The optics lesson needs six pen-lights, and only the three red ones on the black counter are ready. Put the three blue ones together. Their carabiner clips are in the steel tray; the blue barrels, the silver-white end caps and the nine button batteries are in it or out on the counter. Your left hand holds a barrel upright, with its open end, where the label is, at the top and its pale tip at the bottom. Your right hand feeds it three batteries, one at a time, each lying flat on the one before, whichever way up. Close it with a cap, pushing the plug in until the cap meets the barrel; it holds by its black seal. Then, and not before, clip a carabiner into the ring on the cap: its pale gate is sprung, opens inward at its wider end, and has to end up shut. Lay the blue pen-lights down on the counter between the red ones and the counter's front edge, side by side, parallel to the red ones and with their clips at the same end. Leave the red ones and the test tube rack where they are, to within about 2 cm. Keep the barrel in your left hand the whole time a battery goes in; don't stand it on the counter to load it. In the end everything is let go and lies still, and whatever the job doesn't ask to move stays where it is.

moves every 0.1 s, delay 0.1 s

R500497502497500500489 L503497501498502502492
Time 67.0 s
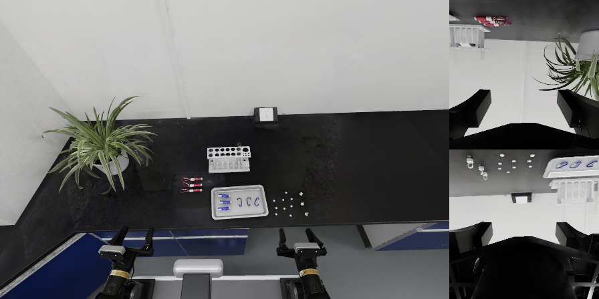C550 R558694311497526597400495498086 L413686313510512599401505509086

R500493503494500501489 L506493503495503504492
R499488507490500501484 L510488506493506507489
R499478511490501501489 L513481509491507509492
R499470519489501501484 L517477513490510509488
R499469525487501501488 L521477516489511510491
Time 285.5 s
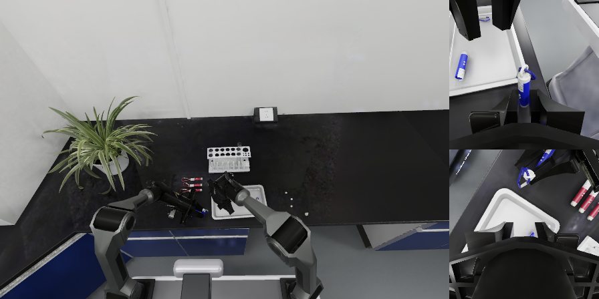C550 R486706346483597519442475577028 L468718338574566486482499402012

R524501519504498497500 L485497511513502506490
R526502520505497496500 L485500513513502506490
R529503521505497496500 L484500514514502507490
R533504523505497495500 L482500515515502507490
R536504523505497495500 L481500517515502508490
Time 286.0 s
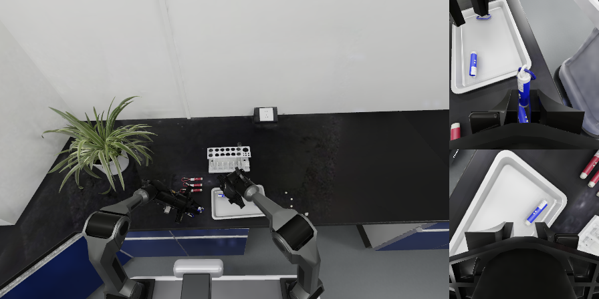C550 R498707354487597522441475576028 L463716341569572494476514404012

R538504523505496494500 L481500517515502508490
R539505523505496494500 L480500518515502508490
R527503517505496495500 L485500516512501506490
R528503515504496495495 L484499516512501507490
R532504515504496494495 L483499517513501508490
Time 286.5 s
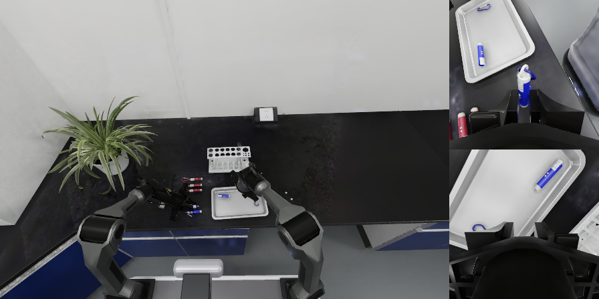C550 R512710361493596526437476574027 L457716344563577501470526408012

R539505518504496493500 L480498519515501509490
R529502514504496495500 L484499517512500507490
R529503513503496495500 L485500517512500507490
R533504512503496494500 L484500517512500507490
R540505514503495492500 L482499518513501508490
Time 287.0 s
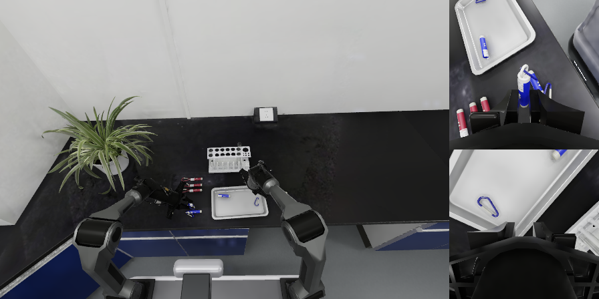C550 R524712365497596528434477572024 L453715347559580507466533412012

R530504511503496494500 L485499517511500507490
R531504510503495494500 L486501516509500506490
R534506509502495493500 L487503516509499506490
R542507509502495492500 L486504517509500507490
R531504508502496494500 L488503517508499506490
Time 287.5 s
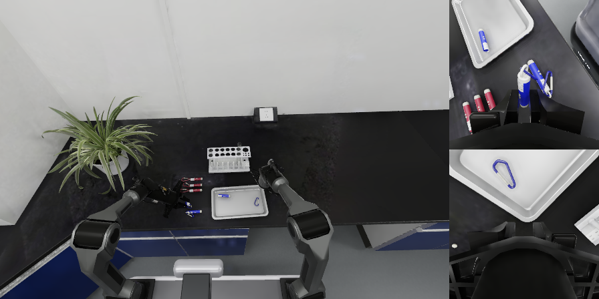C550 R539714369504596529430482569024 L449715349555583512461538416012

R531505506501496494500 L490502515513508506490
R534507505501495493500 L492501514518517507490
R541509505501495492500 L493501514522523508490
R530507505501495494500 L494501514518516507490
R526506504500495494500 L493501514520520507490
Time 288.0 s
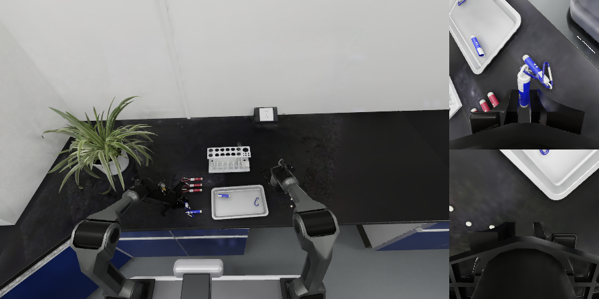C550 R554717370509595530427486567024 L448716349554583512444546431012

R524507502499495495500 L494501514521522508490
R525509501499496495500 L494501513522525508490
R523510501499496495500 L494501513520522507490
R516508502499496496500 L494501513517516506490
R512509502499496496500 L494501513517515506490
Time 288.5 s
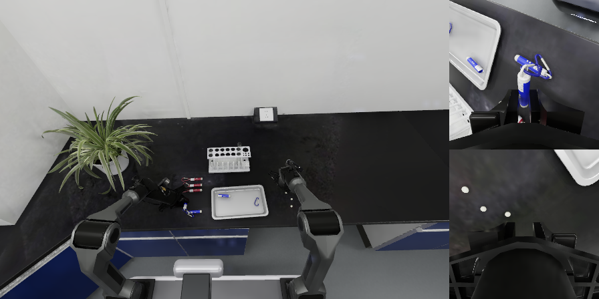C550 R563718369513595529425490565024 L447716349554583512424554463012

R510509502499497497500 L494501513516515506490
R509510502499497497500 L494501513517516506490
R509510502498497497500 L494501513516515506490
R509510502498497497500 L494501513516515506490
R509510501498497497500 L495501513516515506490
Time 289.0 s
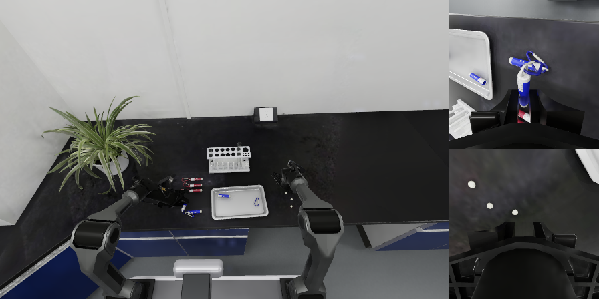C550 R566720369514595528424492564024 L447716349554583512417555489012

R508508502499498498500 L495501513514512505490
R505506503500498498500 L495501513522525508490
R503505502500498498500 L494501513531539510490
R502504502500497498500 L495501513538550512490
R502504502 L495501513540554513490
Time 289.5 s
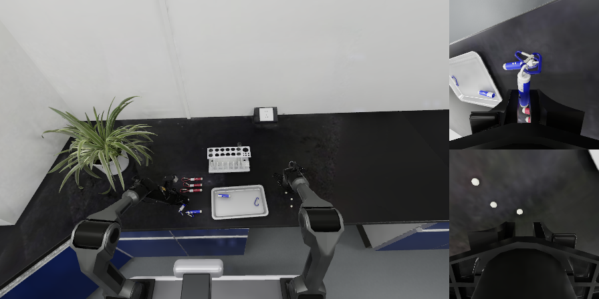C550 R568722369515595527423494564024 L447716350554583512419547536012

R501504502 L495501513541555513490
R501503502 L495501513541555513490
R501502501 L495501513536547512490
L495501513530539510490
L495501513520522507490
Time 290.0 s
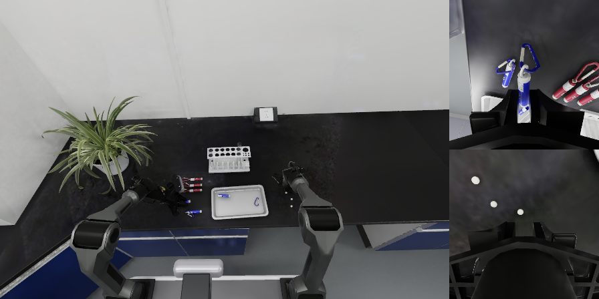C550 R568723369516595527422495562024 L447716350554584511466509594012

L495501513512510505490
L495500513507502503490
L495500513505499503490
L496500513505498503490
L496500513505498502490
